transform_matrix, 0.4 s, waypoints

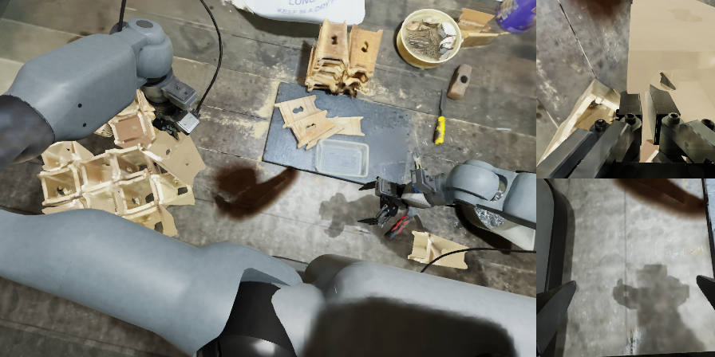R 246 -37 224, -19 55 -81, 98 3 -21, 101. L 308 508 317, -20 2 -98, -92 35 19, 7. Camera 86 226 1069, 21 2 -98, 21 -98 3
right matrix: 0.090 0.978 -0.189 0.246 0.833 0.030 0.552 -0.037 0.545 -0.208 -0.812 0.224; gripper: 0.101
left matrix: -0.346 -0.917 -0.199 0.308 -0.937 0.349 0.020 0.508 0.051 0.193 -0.980 0.317; gripper: 0.007

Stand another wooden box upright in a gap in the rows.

right matrix: 0.055 0.996 -0.063 0.213 0.939 -0.030 0.343 -0.194 0.340 -0.078 -0.937 0.180
left matrix: -0.592 -0.805 -0.030 0.310 -0.798 0.581 0.159 0.636 -0.110 0.118 -0.987 0.330; gripper: 0.000
